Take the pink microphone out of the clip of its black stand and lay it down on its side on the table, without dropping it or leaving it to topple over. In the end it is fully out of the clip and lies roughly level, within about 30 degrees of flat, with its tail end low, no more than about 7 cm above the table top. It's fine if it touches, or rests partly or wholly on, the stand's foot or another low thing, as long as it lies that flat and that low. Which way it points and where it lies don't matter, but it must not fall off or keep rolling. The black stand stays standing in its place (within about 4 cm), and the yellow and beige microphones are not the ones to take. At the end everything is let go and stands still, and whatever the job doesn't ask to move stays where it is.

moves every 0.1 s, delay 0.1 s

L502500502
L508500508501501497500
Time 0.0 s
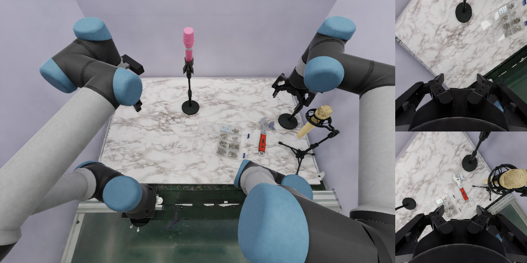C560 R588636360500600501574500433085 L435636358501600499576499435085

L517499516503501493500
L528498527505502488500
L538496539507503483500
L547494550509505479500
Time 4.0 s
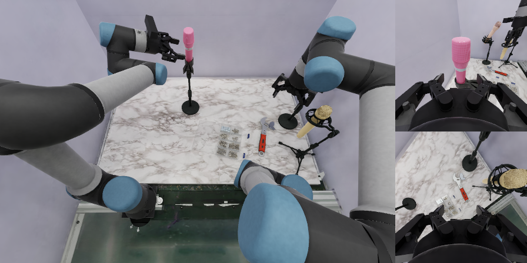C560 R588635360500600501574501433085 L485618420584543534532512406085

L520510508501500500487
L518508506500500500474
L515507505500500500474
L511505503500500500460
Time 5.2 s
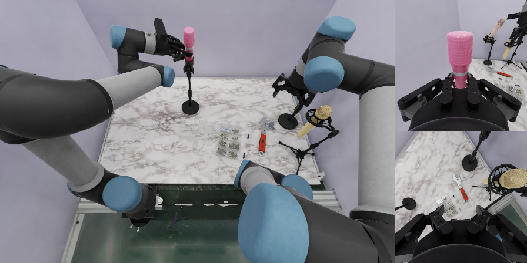C560 R588635360500600501574501433085 L492622422584543534532513406032

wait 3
L500494499
L501488498
L501488498
L501483498
L500479497
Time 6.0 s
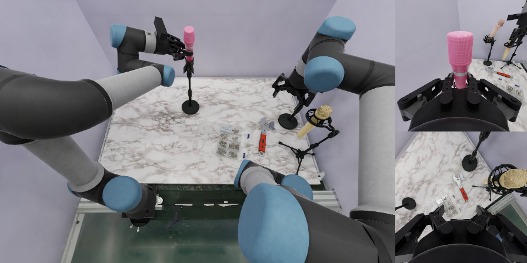C560 R588635360500600501574500433085 L492620422583543534532513406032

L500476497
L500473496
L501472496
L501471496
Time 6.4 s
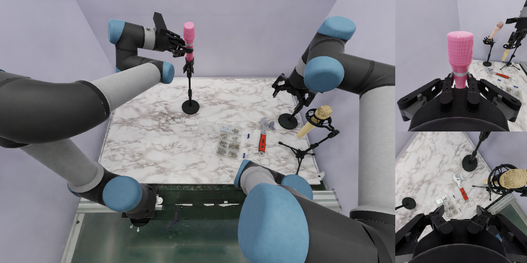C560 R588635360500600501574500433085 L492616422583543534532513406032

L501472496
L501472496
L500476496
L500476496
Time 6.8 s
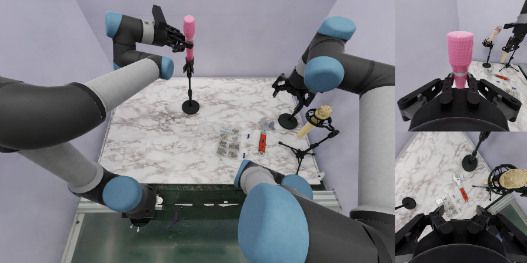C560 R588635360500600501574500433085 L493610421583543534532513406032

L500476496
L500475496
L500474496
L501473496
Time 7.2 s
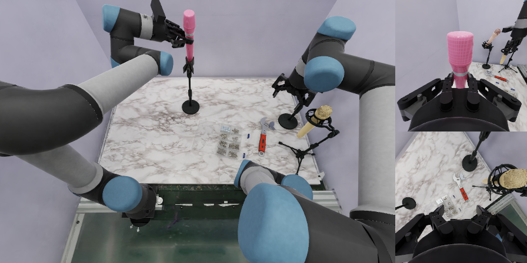C560 R588635360500600501574500433085 L493605421583543534532513406032

L501472496
L501472495
L500472495
L500476496
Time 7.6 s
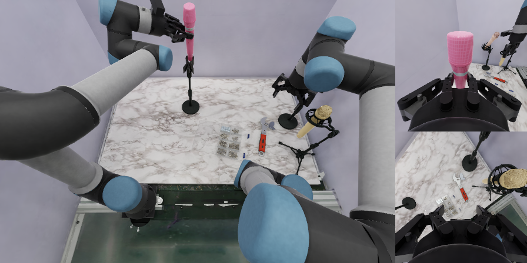C560 R588635360500600501574500433085 L493599420584543534532513406032

L498477496498498502490
L496477497495496504490
L496481497495496504490
L492482497491493508490
